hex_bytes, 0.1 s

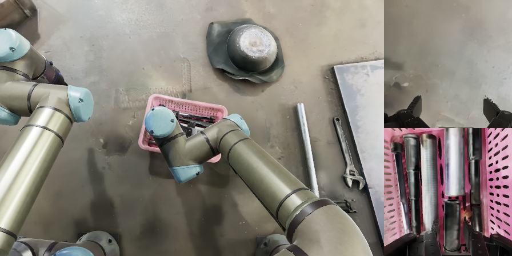R -65 933 214, 3 99 13, -25 14 -96, 37. L -390 822 303, 0 100 0, -41 0 91, 88. Camera 973, 0 97 24, 100 0 0

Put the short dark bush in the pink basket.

8008008008008008007A4800800800800800800004
